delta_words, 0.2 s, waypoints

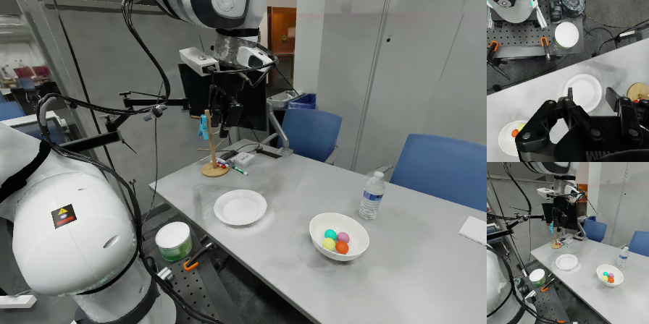R -77 193 532, -30 95 7, -46 -21 86, 56. Camera 625, -3 49 87, 100 6 0

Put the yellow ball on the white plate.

R right 40 down 31 near 7 tipnear 1 cw 1 tipright 3 open 1
